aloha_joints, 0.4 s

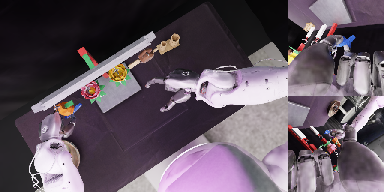R joints 143 -55 -58 127 -37 -23 -8, 393 -54 291, -1 74 -67, -99 8 11, 88, tips -66 -43 197, -64 -149 197, -27 -77 97, -7 -80 91, 11 -88 81. L joints 41 -49 65 88 -106 32 -7, 550 267 200, 14 -43 -89, 97 25 4, 7, tips -43 87 188, -44 102 189, -27 77 97, -6 80 92, 12 87 83. Camera 379 24 1045, 6 -5 -100, -58 -81 0
[0.719, -0.849, 1.139, 1.531, -1.846, 0.559, -0.125, 0.07, -0.043, 0.087, 0.188, -0.044, 0.102, 0.189, -0.027, 0.077, 0.097, -0.006, 0.080, 0.092, 0.012, 0.087, 0.083, 2.497, -0.953, -1.010, 2.221, -0.642, -0.401, -0.144, 0.94, -0.066, -0.043, 0.197, -0.064, -0.149, 0.197, -0.027, -0.077, 0.097, -0.007, -0.080, 0.091, 0.011, -0.088, 0.081]

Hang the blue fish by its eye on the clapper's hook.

[0.725, -0.841, 1.131, 1.514, -1.857, 0.550, -0.114, 0.00, -0.043, 0.087, 0.188, -0.044, 0.102, 0.189, -0.027, 0.077, 0.097, -0.006, 0.080, 0.092, 0.012, 0.087, 0.083, 2.497, -0.953, -1.010, 2.221, -0.642, -0.401, -0.144, 0.95, -0.066, -0.044, 0.197, -0.064, -0.149, 0.197, -0.027, -0.077, 0.097, -0.007, -0.080, 0.091, 0.011, -0.088, 0.081]
